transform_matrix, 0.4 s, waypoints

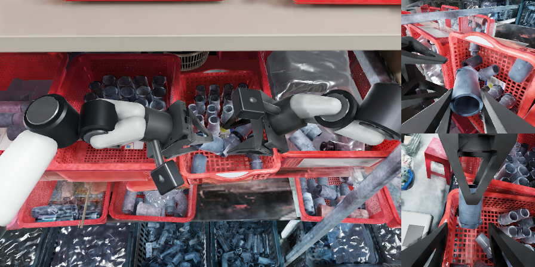R 439 26 164, 5 76 -65, 98 10 19, 49. L 438 81 158, 16 -75 -64, 0 65 -76, 33. Camera 139 92 600, 58 -2 -81, -2 -100 1
right matrix: -0.205 0.977 0.052 0.439 0.649 0.096 0.755 0.026 0.733 0.189 -0.654 0.164; gripper: 0.049
left matrix: -0.987 -0.002 0.161 0.438 -0.123 0.652 -0.748 0.081 -0.104 -0.758 -0.644 0.158; gripper: 0.033

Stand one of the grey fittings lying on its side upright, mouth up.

right matrix: -0.398 0.917 0.020 0.430 0.665 0.273 0.695 -0.006 0.632 0.290 -0.719 0.187; gripper: 0.050
left matrix: -0.995 -0.061 0.085 0.476 -0.098 0.834 -0.543 0.087 -0.037 -0.548 -0.836 0.140; gripper: 0.000
